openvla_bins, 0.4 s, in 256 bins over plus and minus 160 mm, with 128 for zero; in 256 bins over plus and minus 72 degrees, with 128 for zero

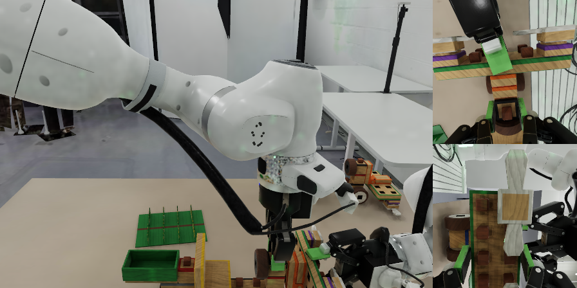R 169 233 613, -97 8 -22, 1 -93 -37, 64. L 107 205 602, -1 93 36, 1 36 -93, 31. Camera 528, 0 -93 -36

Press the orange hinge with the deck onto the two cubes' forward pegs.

121 128 128 128 128 128 75 128 128 128 128 128 128 0
